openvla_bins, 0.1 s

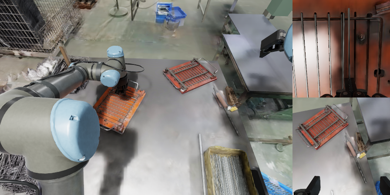R 394 -121 443, 11 15 98, 97 20 -14, 88. L -141 -23 926, 0 60 80, 41 -73 54, 2. Camera 768, 0 -60 -80

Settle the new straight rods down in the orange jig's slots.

128 128 128 128 128 128 255 128 127 129 128 128 128 0
